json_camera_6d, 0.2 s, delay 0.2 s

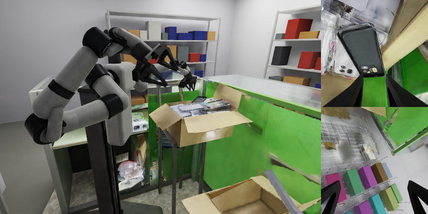R 30 -101 545, 78 61 11, 42 -65 63, 89. L 232 -131 1266, 33 81 49, -72 -12 68, 29. Base. Camera 492, 0 -94 -34
{"right": {"position": [0.030, -0.101, 0.545], "rotation": [-0.459, 0.444, 0.769, 0.423, -0.652, 0.629], "gripper": 0.089}, "left": {"position": [0.232, -0.131, 1.266], "rotation": [-0.610, 0.576, -0.544, -0.721, -0.119, 0.683], "gripper": 0.029}, "base": [0.000, 0.000, 0.000]}

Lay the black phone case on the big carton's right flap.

{"right": {"position": [0.030, -0.101, 0.545], "rotation": [-0.459, 0.444, 0.769, 0.423, -0.652, 0.629], "gripper": 0.089}, "left": {"position": [0.247, -0.111, 1.300], "rotation": [-0.547, 0.545, -0.635, -0.800, -0.117, 0.589], "gripper": 0.030}, "base": [0.000, 0.000, 0.000]}
